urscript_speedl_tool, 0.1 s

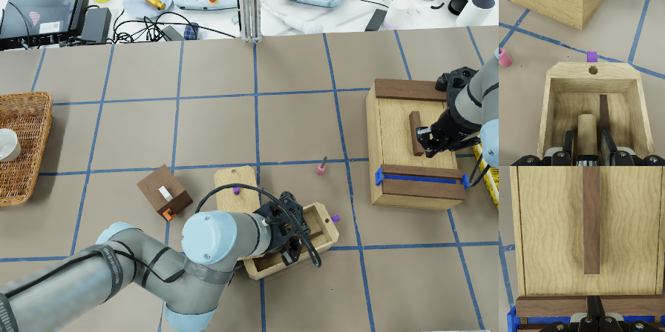R 384 668 331, 0 100 0, 99 0 -10, 2. L 73 722 165, 52 83 21, 38 0 -93, 30. Camera 817, -4 91 41, 100 4 0

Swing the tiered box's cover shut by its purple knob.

speedl(in_tool([0.000, 0.000, 0.000, 0.00, 0.00, 0.00]), a=5) # right
rq_move(250) # right
speedl(in_tool([0.000, -0.004, -0.102, 0.00, 0.00, 0.00]), a=5) # left
rq_move(152) # left
